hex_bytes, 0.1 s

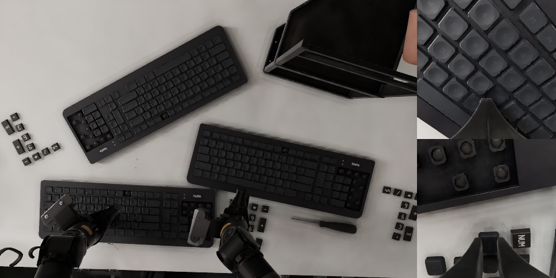R 41 853 -272, 1 100 -3, 21 3 98, 14. L -281 846 -288, -1 100 -8, 76 6 65, 0. Camera 872, -2 99 -10, 100 2 0

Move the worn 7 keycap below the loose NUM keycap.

8007FE806805806804FFF80A7FF7FF800800800FFF
